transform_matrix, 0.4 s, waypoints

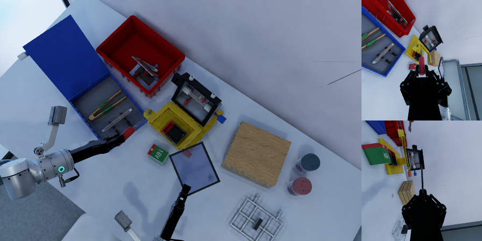R 456 -107 151, 98 21 4, -2 -10 99, 6. L 451 118 164, 83 -33 -45, 15 -64 75, 20. Camera 383 -143 1030, 23 17 -96, 60 -80 0
right matrix: -0.216 -0.019 0.976 0.456 0.972 -0.100 0.214 -0.107 0.094 0.995 0.040 0.151; gripper: 0.006
left matrix: 0.541 0.152 0.827 0.451 0.691 -0.642 -0.334 0.118 0.480 0.752 -0.452 0.164; gripper: 0.020

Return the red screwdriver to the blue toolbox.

right matrix: -0.486 0.153 0.860 0.412 0.861 -0.087 0.502 -0.030 0.152 0.984 -0.089 0.143; gripper: 0.000
left matrix: 0.509 0.346 0.788 0.485 0.843 -0.388 -0.374 0.125 0.177 0.855 -0.489 0.202; gripper: 0.000
